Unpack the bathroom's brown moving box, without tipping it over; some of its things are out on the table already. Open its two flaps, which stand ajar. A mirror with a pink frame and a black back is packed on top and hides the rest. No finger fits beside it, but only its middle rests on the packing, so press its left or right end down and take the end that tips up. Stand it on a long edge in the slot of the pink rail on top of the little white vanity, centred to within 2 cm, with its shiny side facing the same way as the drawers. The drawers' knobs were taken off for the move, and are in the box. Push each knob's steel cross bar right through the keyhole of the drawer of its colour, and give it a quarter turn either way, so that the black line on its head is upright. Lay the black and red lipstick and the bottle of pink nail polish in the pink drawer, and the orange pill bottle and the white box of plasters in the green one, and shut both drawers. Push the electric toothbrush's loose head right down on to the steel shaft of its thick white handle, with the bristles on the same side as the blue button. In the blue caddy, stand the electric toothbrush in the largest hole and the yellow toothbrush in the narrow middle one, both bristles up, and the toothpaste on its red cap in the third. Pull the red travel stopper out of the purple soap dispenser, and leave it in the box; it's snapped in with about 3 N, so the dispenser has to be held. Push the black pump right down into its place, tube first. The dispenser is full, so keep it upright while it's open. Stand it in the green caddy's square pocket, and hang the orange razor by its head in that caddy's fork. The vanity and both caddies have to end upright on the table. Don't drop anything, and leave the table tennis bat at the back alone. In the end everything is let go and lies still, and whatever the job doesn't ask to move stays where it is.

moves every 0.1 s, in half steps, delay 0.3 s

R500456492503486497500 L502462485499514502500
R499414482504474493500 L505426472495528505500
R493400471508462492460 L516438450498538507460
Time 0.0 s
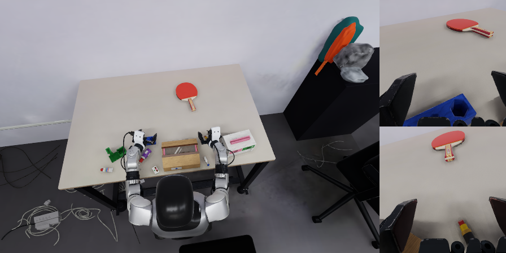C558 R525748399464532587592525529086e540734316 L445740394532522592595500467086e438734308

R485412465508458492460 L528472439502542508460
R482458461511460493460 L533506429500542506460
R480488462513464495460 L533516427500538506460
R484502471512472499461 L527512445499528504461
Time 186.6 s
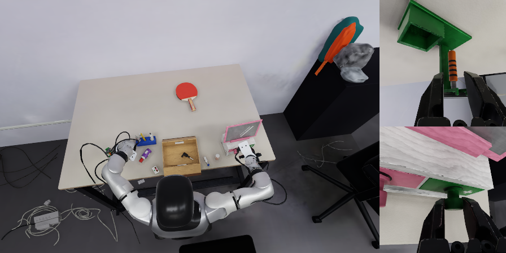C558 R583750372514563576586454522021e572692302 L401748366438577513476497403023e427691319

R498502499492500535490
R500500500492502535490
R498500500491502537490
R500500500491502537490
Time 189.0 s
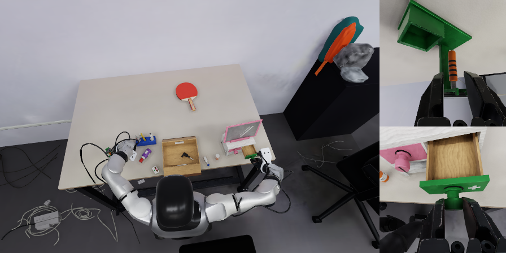C558 R585751356469568566595520524021e573694297 L401748366438577513476497403023e427691319

R507502486
R505502488
R505502488
R505502488
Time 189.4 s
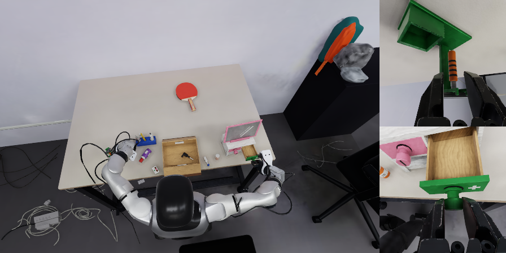C558 R586751354469568566595520524021e573693296 L401748366438577513476497403023e427691319

R506502490
R504502493
R505502495
R503502497
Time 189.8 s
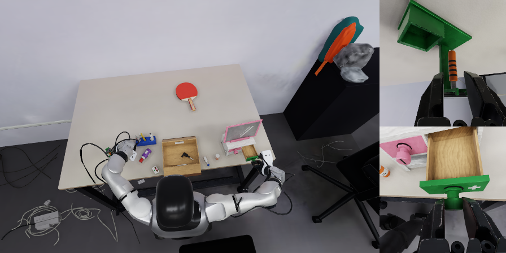C558 R586750353469568566595520524021e574693296 L401748366438577513476497403023e427691319

R503502497
R503502497
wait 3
R502502500500502500517
R502502500500502500517
R500500500500500500513
R498494507
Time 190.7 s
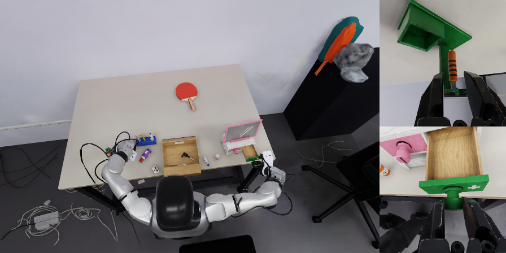C558 R586751352469569566595520524022e574693296 L401748366438577513476497403023e427691319

R498494507
R497496505
R499498504
R504482491
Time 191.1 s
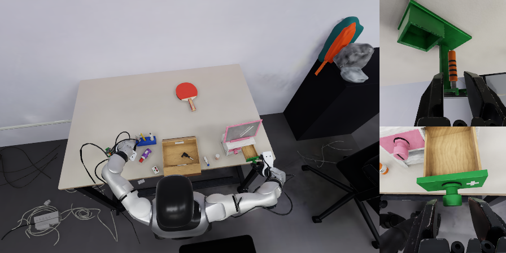C558 R587751352469570565595521523036e574693295 L401748366438577513476497403023e427691319

R511468477
R485456467498488499516
R454454464495476497516
R426468476493466496508
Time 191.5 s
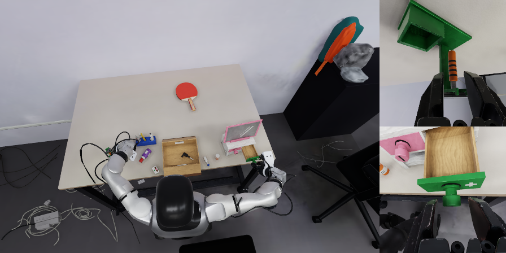C558 R588748350470569566595520523036e573691294 L401748366438577513476497403023e427691319

R411486490491462496500
R423496499491468496500
R425494499492470494500
R423494499492468494500
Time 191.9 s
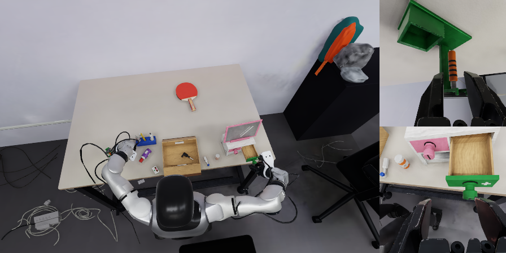C558 R580741347463571560592519535051e572685289 L401748366438577513476497403023e427691319

R428494500495470495500
R428494500495468495500
R419492500494466493500
R426492501494468493500
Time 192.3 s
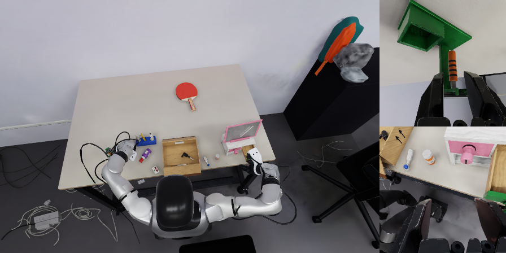C558 R567740347454574549584519551051e572683288 L401748366438577513476497403023e427691319

R426494501494468493500
R421494500494466493500
R428494500497470495500
R428494500498470492500
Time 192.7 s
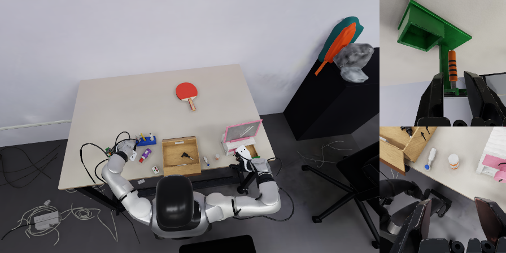C558 R554739347448577536573518566051e572685290 L401748366438577513476497403023e427691319

R423496499498466490500
R430496500498468492500
R434500499499470490500
R428502500501468489500
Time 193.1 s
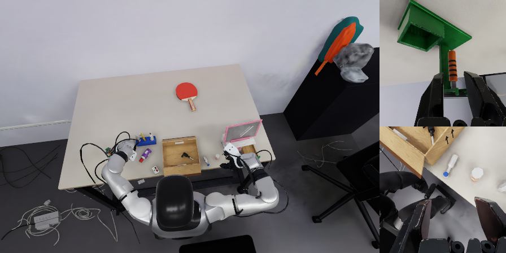C558 R540738347444580524560518578051e572688296 L401748366438577513476497403023e427691319

R434502499502470491500
R438502499504470491500
R432504501506468490500
R436504500506470490500e471524557
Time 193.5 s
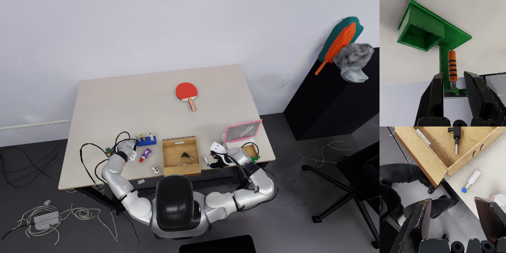C558 R529738347444582513546518587051e571691304 L401748366438577513476497403023e427691319

R438508499505470488500e465524557
R431504503510468489500
R439500503510472491500
R441506503510474489500
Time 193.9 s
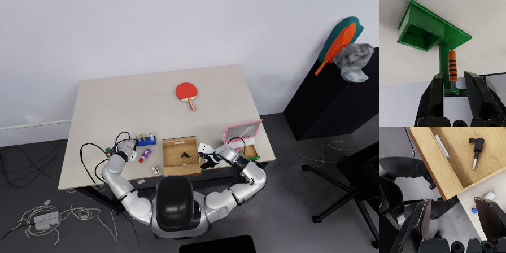C558 R517740347447584504531515594051e566695314 L401748366438577513476497403023e427691319

R435512502510470489500
R441510503508472492500
R444512506510474491500
R433514505512468491500
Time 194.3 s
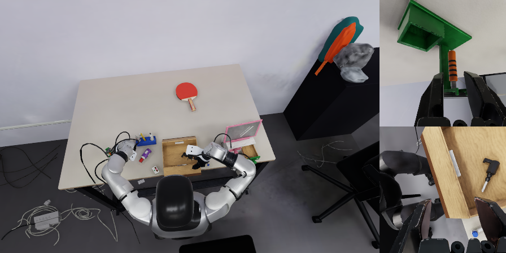C558 R505741347451587497513511599051e559697323 L401748366438577513476497403023e427691319

R439510503513472493500
R442512507512472491500
R434512507514468490500
R439510505513470493500
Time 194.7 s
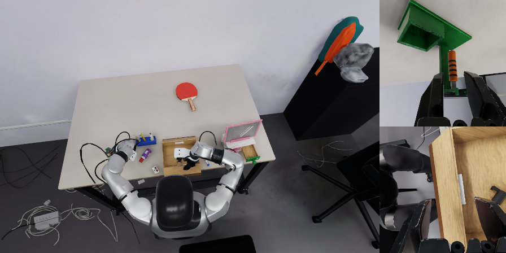C558 R492744346457590492494506600051e547698331 L401748366438577513476497403023e427691319

R442514507515472494500
R433516505514468492500
R439510503515472494500
R445510510515474494500
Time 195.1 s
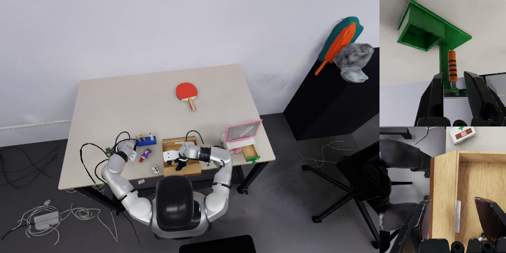C558 R482747347463592489479503598051e535698334 L401748366438577513476497403023e427691319

R446512508515474494500
R441512505515472494500
R465506507512482497500
R471502507510484498500
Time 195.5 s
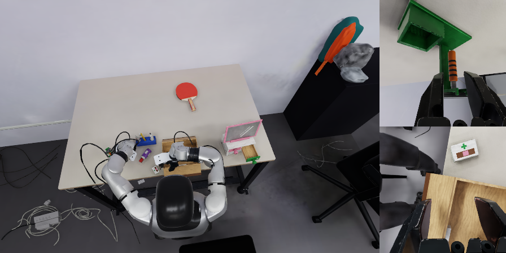C558 R471751346468594488461498592051e525699335 L401748366438577513476497403023e427691319

R470502506510484498500
R468502502510482498500
R474500505510486498500
R476498502510488498500
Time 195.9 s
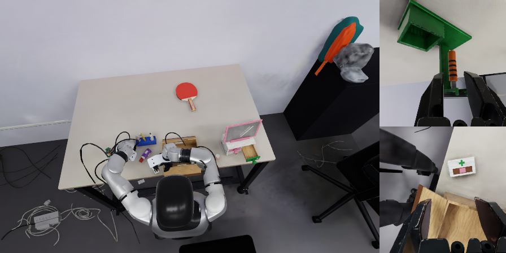C558 R465753346471595489453496588051e517699334 L401748366438577513476497403023e427691319

R478498502510488498500
R480500501508488498500
R480500503508488498500
R482498503508490498500
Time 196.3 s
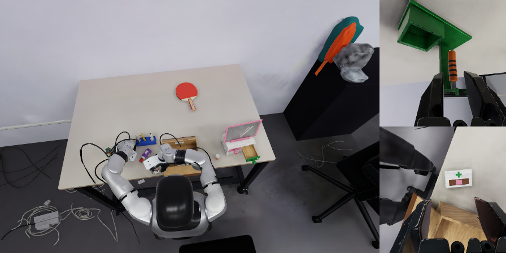C558 R461754347473596490448494585051e512700333 L401748366438577513476497403023e427691319

R486496502506492499500
R492494502506494499500
R494494500504494499500
R496494499504496499500
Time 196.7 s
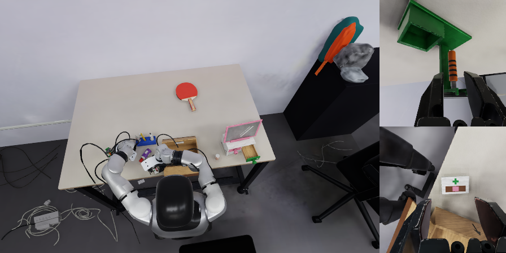C558 R459755347474596491445493583051e510700332 L401748366438577513476497403023e427691319

R496494499506496499500
R496494499506496499500
R496496499
hold
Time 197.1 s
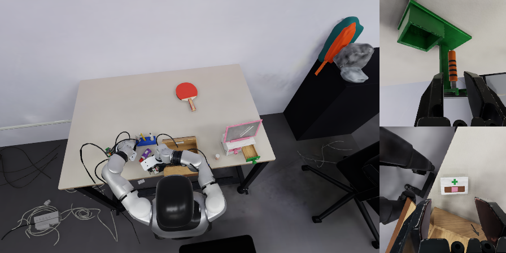C558 R459755347475596491445493583051e509700332 L401748366438577513476497403023e427691319

hold
hold
hold
R496516501
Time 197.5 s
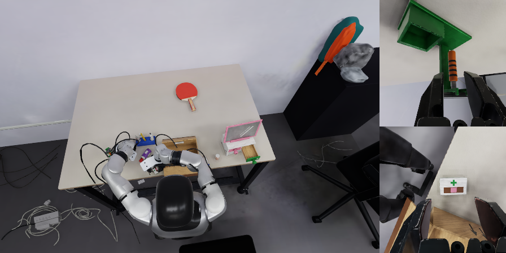C558 R458754347475597492443492582051e508700331 L401748366438577513476497403023e427691319

R492530500
R490536502
R493532506500502502500
R495526505
R497522503
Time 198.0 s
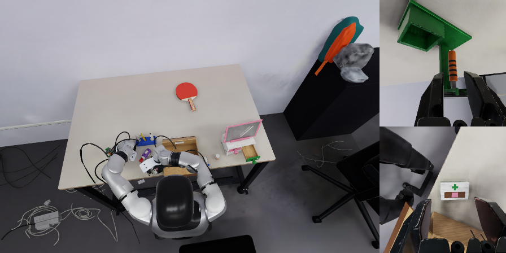C558 R457758346476597492443492582051e507702330 L401748366438577513476497403023e427691319

R497518503
R499512502
R499514502
R500516500
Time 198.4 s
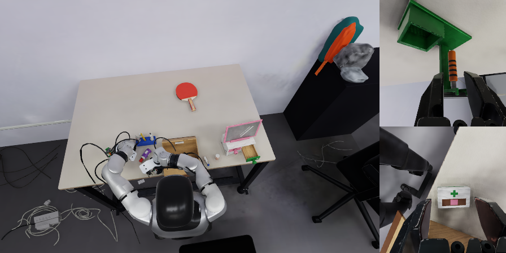C558 R456761346475596492443492582051e505705329 L401748366438577513476497403023e427691319

R500518498
R500512500500502500494
R500508500500502500494
R502506501500500500494
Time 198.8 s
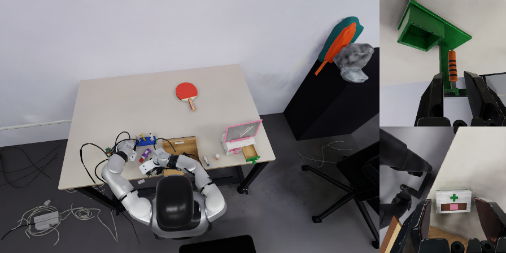C558 R455763347475596492443491582051e504706328 L401748366438577513476497403023e427691319

R502506500
R502504500
R502504500
R502504500
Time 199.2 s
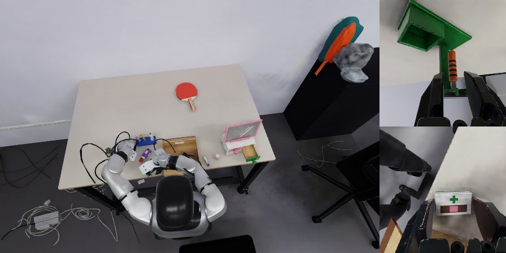C558 R455764347474596493443491582044e504707328 L401748366438577513476497403023e427691319

hold
R500500500500500500460
R500500500500500500460
R500500500500500500461
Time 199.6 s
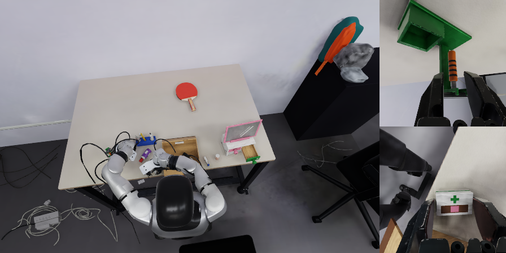C558 R455765347474596493443491582044e504707328 L401748366438577513476497403023e427691319

R500500500500500500461
R500500500500500500461
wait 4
R505454503496504501490
R510410506494508501490
R522394513487522507490
R530406513480530511490
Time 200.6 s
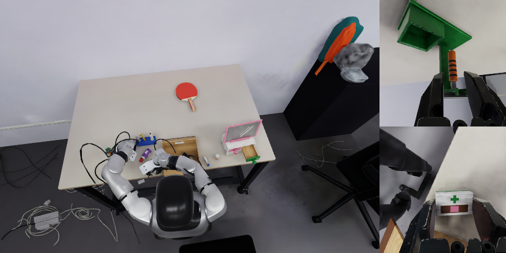C558 R455764347475597493443491582041e505706328 L401748366438577513476497403023e427691319

R540418521478538512490
R543418522481538513490
R551434520487538512490
R558448516493536512490
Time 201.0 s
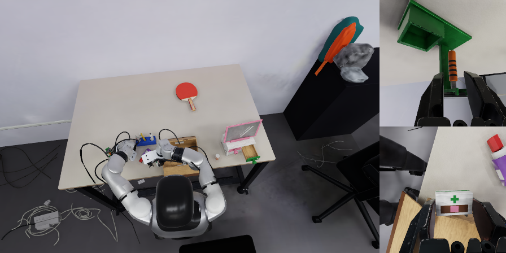C558 R462746353470595492460494591041e513696333 L401748366438577513476497403023e427691319

R543466506496526509490
R546474503500524508490
R557478506502528508490
R556480508502526508490
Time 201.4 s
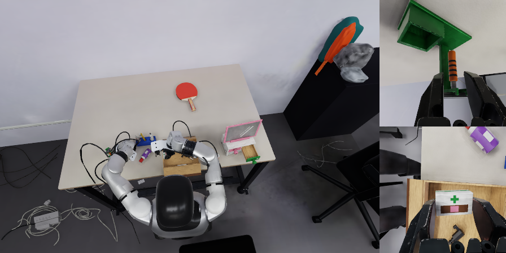C558 R473737358464593496482497598041e524692335 L401748366438577513476497403023e427691319

R554484503502524508490
R559486505506526507490
R559486505506526507490
R559488503508524506490
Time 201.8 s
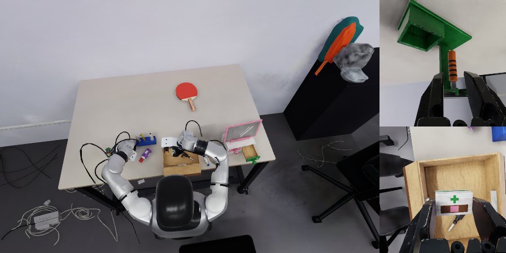C558 R484735360461592503499496600041e535691334 L401748366438577513476497403023e427691319

R564490506510526506490
R562492507510524506490
R561492505510524506490
R568492507512526505490
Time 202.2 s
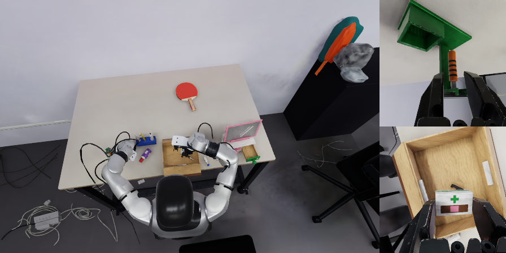C558 R498735362462591515518492598041e546693331 L401748366438577513476497403023e427691319

R566492508512524505490
R564492508512524505490
R567492510512526505490
R567492510512526505490
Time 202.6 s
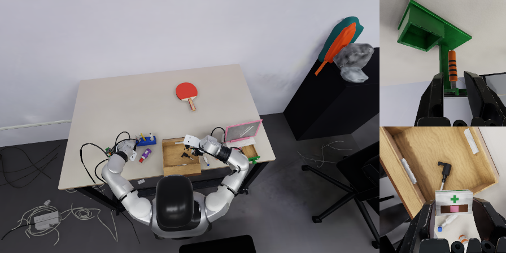C558 R512736363464590525535487593041e555695326 L401748366438577513476497403023e427691319

R567490510514524505490
R567490512514524505490
R568488514514526505490
R568488514511526503490
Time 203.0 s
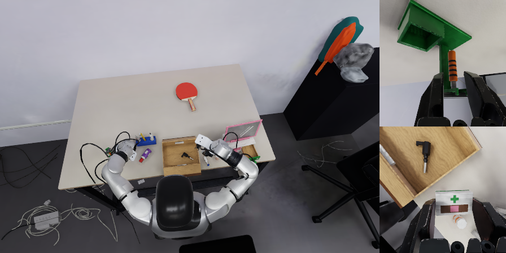C558 R524737364468588534548484586041e562696319 L401748366438577513476497403023e427691319

R572488515511526503490
R574490516511528501490
R576488515511528501490
R576488515511528501490
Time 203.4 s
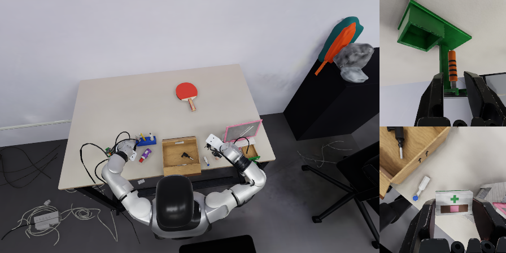C558 R537737365475587543562480576041e568696312 L401748366438577513476497403023e427691319

R581488516509530502490
R581488516508530500490
R583486516508530498490
R588488512506530499490
